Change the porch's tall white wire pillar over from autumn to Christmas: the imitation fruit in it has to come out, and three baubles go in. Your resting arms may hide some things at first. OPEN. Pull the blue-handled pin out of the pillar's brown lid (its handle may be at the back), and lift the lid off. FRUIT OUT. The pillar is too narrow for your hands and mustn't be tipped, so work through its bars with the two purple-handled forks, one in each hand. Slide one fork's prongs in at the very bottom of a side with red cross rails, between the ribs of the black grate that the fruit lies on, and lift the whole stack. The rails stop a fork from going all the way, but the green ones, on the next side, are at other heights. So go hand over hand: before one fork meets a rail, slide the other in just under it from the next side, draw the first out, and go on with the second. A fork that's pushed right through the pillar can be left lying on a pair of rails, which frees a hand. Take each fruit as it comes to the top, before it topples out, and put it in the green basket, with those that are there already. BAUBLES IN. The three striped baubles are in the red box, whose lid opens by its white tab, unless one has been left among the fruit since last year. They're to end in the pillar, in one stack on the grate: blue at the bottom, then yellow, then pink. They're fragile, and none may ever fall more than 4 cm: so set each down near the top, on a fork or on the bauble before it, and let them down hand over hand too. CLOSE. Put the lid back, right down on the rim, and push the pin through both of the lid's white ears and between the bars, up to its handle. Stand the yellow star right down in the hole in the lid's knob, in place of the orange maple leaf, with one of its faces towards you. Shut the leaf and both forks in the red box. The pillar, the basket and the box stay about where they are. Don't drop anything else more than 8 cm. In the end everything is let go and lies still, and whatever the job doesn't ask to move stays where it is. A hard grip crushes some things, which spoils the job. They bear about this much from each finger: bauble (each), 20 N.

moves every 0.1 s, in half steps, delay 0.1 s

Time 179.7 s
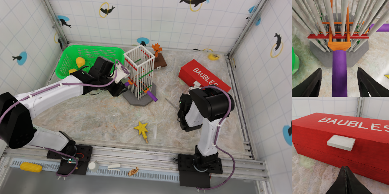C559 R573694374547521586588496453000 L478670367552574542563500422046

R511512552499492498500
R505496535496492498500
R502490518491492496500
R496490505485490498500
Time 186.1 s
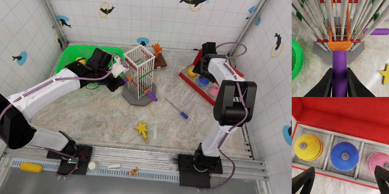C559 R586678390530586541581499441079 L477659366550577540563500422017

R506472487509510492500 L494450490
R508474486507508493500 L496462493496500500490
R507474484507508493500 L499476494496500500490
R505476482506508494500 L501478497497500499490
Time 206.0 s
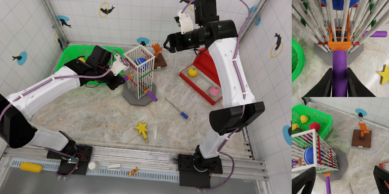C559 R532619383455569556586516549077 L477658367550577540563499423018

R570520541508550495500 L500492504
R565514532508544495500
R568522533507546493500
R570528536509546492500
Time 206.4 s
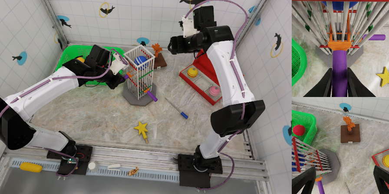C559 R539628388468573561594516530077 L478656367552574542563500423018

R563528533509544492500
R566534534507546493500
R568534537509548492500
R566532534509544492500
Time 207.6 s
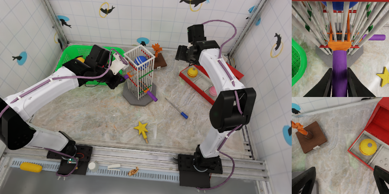C559 R556654398504579561597511479077 L478656367552574542563500423018

R566570527497542488500
R567574524494542487500
R566574522493540488500
R563570522493538488500
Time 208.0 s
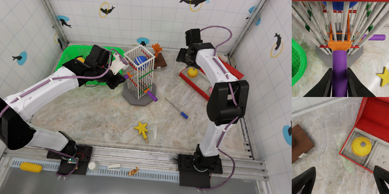C559 R561664401515582556593508463077 L478656367552574542563500423018

R560558521494536487500
R555536520499532487500
R552522522503530486500
R544508517503524486500
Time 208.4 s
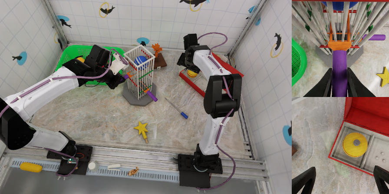C559 R566675403522585548588505452077 L478656367552574543563500423018

R545510515501522487500
R543512513501522487500
R544516510499522487500
R541514505499518487500
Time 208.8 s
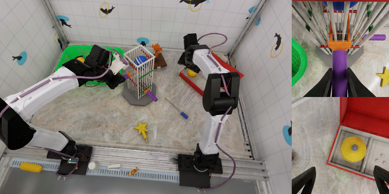C559 R568677406525585547584505446077 L477656367552574543563500423018

R538514504499516487500
R538514504499516487500
R538516507497516488500
R539520509496514486500
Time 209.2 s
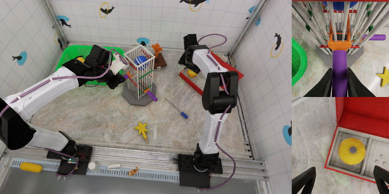C559 R569678406527585546583505444077 L477656367552574543563500423018

R536514505496514486500
R533510500496512486500
R532504499499510487500
R532504494497510488500
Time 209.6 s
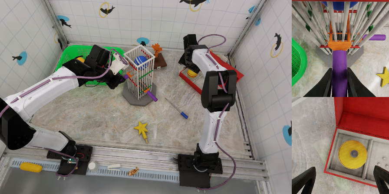C559 R570680408528585545581504442077 L477656367552574543563500423018

R532504494496510486500
R532504494496510486500
R527504495497508488500
R520506494496506490500
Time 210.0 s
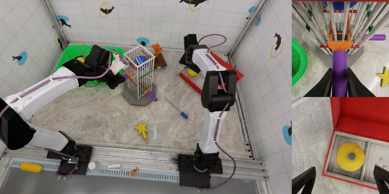C559 R572680408531584545580502440077 L477656367552574543563500423018

R513504494497504495500
R506504494
R501502497
hold
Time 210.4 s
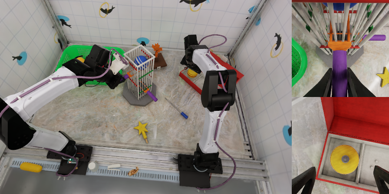C559 R574681408535583543579499438077 L478656367552574543563500423018

hold
hold
R500514504493486504500
R504526507485472510500
R506542510479460516500
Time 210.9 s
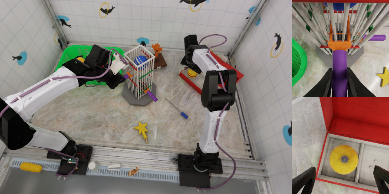C559 R575681408534584542579498439077 L478656367552574543563500423018

R502552511474452519500
R492554514480454517500
R483552518486458516500
R479548516494470513500
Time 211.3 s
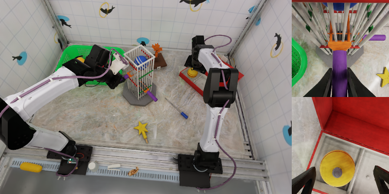C559 R580688410524590537587497451077 L478656367552574543563500423018

R481540519501480509500
R487536520504488507500
R488540519504490507500
R490536511503492508500
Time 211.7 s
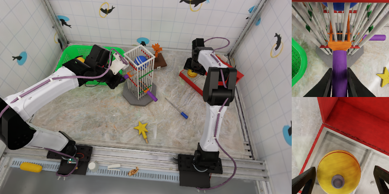C559 R579694411520591535590497457077 L478656367552574543563500423018

R488530503500492507500
R487520501501492506500
R487518501501492506500
R487518501501492506495
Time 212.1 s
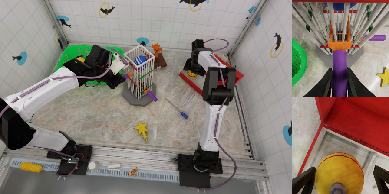C559 R580696411520592535590497457077 L478656367552574543563500423018

R487516501501492506495
R487516501501492506495
R487516501501492506495
R488512500501494506495
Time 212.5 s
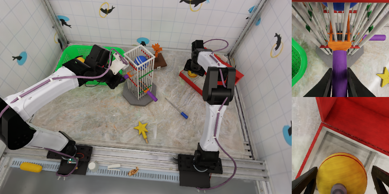C559 R579697411519592535591498458070 L478656367552574543563500423018

R492504505502496503495
R494498506502496503495
R498496504
hold
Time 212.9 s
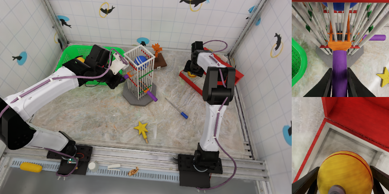C559 R578699411516592536592500460064 L478656367552574543563500423018

hold
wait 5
R501480490494502499500
R501462478490502499500
R501436490496502500500
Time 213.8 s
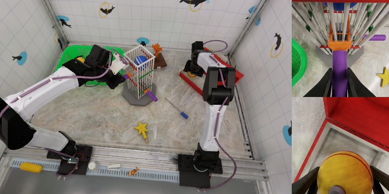C559 R578699411516592536592500460064 L478656367552574543563500423018

R500414504503500501500
R499426506
R499446498
R499468487
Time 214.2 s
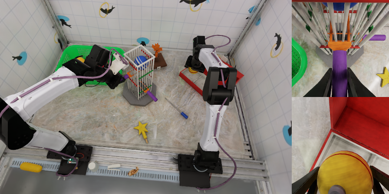C559 R578691413516592537592500460064 L478656367552574543563500423018

R499472487
R499470491
R499468491
R500468496
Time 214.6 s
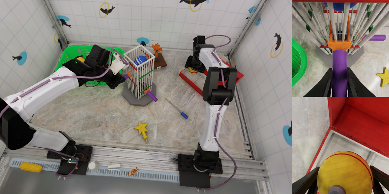C559 R578691412516592535592500460064 L478656367552574543563500423018

R499472498
R500474500
R498480501
R499488503
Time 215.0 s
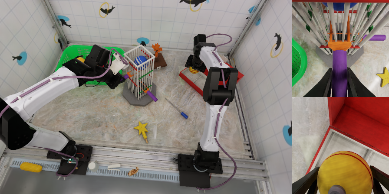C559 R578689411516592535592499460064 L478656367552574543563500423018

hold
R498504501
R500506500
R500506500
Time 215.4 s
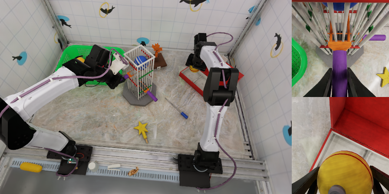C559 R578687411516592536592500460064 L478656367552574543563500423018

R500506500
R500506500
R500506500
R500506500
R500506500
R500506500
R489494497503494501500
R478484495506486501500
R471474488506482501500
R466462488508480502500
R464454492513480501500
R460458492513480501500
